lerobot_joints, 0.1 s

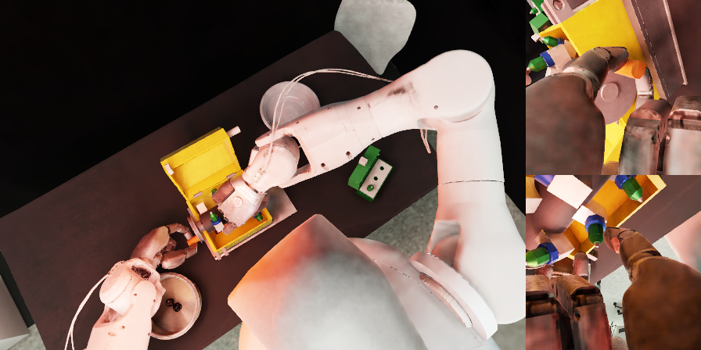R joints 109 -36 -28 109 -121 -3 21, 334 2 174, 8 9 -99, -21 -97 -11, 26, tips -52 -75 196, -49 -109 197, -28 -77 96, -8 -81 89, 10 -88 81. L joints 55 -67 16 107 -75 15 -13, 371 128 90, -30 -57 -77, 93 1 -37, 15, tips -49 81 192, -48 104 192, -29 79 95, -10 81 92, 9 87 81. Camera 188 45 1038, 22 -17 -96, -61 -79 0
{"right_j1.pos": 108.5, "right_j2.pos": -36.1, "right_j3.pos": -27.9, "right_j4.pos": 109.2, "right_j5.pos": -121.1, "right_j6.pos": -2.8, "right_j7.pos": 20.5, "right_grip.pos": 27, "right_thumb_x.pos": -52.2, "right_thumb_y.pos": -75.3, "right_thumb_z.pos": 196.4, "right_index_x.pos": -48.8, "right_index_y.pos": -109.1, "right_index_z.pos": 196.8, "right_middle_x.pos": -28.1, "right_middle_y.pos": -76.6, "right_middle_z.pos": 96.2, "right_ring_x.pos": -7.9, "right_ring_y.pos": -81.0, "right_ring_z.pos": 89.3, "right_little_x.pos": 9.6, "right_little_y.pos": -88.3, "right_little_z.pos": 80.6, "left_j1.pos": 54.8, "left_j2.pos": -67.2, "left_j3.pos": 16.1, "left_j4.pos": 107.3, "left_j5.pos": -74.9, "left_j6.pos": 15.3, "left_j7.pos": -12.6, "left_grip.pos": 15, "left_thumb_x.pos": -49.0, "left_thumb_y.pos": 81.2, "left_thumb_z.pos": 192.1, "left_index_x.pos": -48.3, "left_index_y.pos": 104.0, "left_index_z.pos": 192.1, "left_middle_x.pos": -28.7, "left_middle_y.pos": 78.6, "left_middle_z.pos": 95.1, "left_ring_x.pos": -9.7, "left_ring_y.pos": 80.8, "left_ring_z.pos": 91.5, "left_little_x.pos": 8.7, "left_little_y.pos": 87.4, "left_little_z.pos": 81.5}

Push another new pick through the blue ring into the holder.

{"right_j1.pos": 108.9, "right_j2.pos": -36.2, "right_j3.pos": -27.8, "right_j4.pos": 109.6, "right_j5.pos": -120.8, "right_j6.pos": -2.8, "right_j7.pos": 20.5, "right_grip.pos": 30, "right_thumb_x.pos": -52.2, "right_thumb_y.pos": -75.3, "right_thumb_z.pos": 196.4, "right_index_x.pos": -48.5, "right_index_y.pos": -108.3, "right_index_z.pos": 196.5, "right_middle_x.pos": -28.1, "right_middle_y.pos": -76.6, "right_middle_z.pos": 96.2, "right_ring_x.pos": -7.9, "right_ring_y.pos": -81.0, "right_ring_z.pos": 89.3, "right_little_x.pos": 9.6, "right_little_y.pos": -88.3, "right_little_z.pos": 80.6, "left_j1.pos": 54.9, "left_j2.pos": -67.1, "left_j3.pos": 16.3, "left_j4.pos": 107.4, "left_j5.pos": -74.8, "left_j6.pos": 15.0, "left_j7.pos": -12.3, "left_grip.pos": 0, "left_thumb_x.pos": -49.3, "left_thumb_y.pos": 80.5, "left_thumb_z.pos": 192.5, "left_index_x.pos": -48.3, "left_index_y.pos": 104.0, "left_index_z.pos": 192.1, "left_middle_x.pos": -28.7, "left_middle_y.pos": 78.6, "left_middle_z.pos": 95.1, "left_ring_x.pos": -9.7, "left_ring_y.pos": 80.8, "left_ring_z.pos": 91.5, "left_little_x.pos": 8.7, "left_little_y.pos": 87.4, "left_little_z.pos": 81.4}
